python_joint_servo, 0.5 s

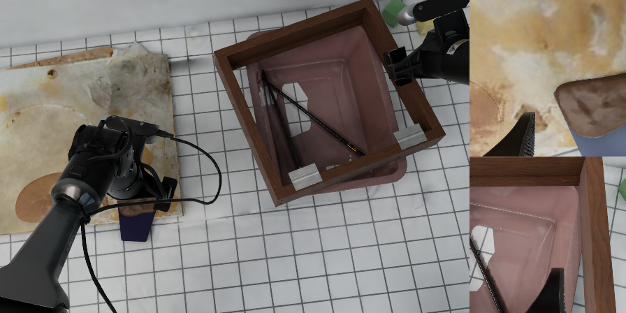R joints -5 101 -81 15 41 -24, 466 -303 188, 58 11 -81, 20 -98 1, 69. L joints -22 113 -78 1 59 1, 353 162 56, 0 0 -100, -41 -91 0, 100. Camera 96 36 953, 31 -5 -95, -17 -99 0
right.servo_j([-0.085, 1.756, -1.413, 0.262, 0.710, -0.424])
right.gripper.move(0.069)
left.servo_j([-0.375, 1.971, -1.366, 0.011, 1.024, 0.019])
left.gripper.move(0.100)

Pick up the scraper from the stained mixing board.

right.servo_j([-0.085, 1.756, -1.414, 0.263, 0.710, -0.425])
right.gripper.move(0.068)
left.servo_j([-0.376, 1.990, -1.339, 0.011, 0.982, 0.020])
